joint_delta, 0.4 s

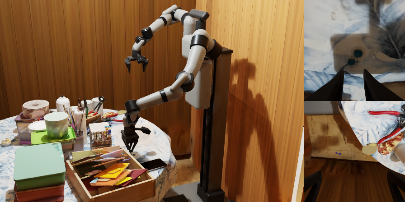R joints -87 94 -89 -136 4 32 -68, 284 -266 314, 0 0 -100, 100 1 0, 89. L joints -37 27 -39 -61 -88 -64 -40, 466 219 37, 0 0 -100, -7 100 0, 28. Camera 876 1781 889, -30 -89 -34, -95 32 0

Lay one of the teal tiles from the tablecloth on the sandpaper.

L506477513526457499527499
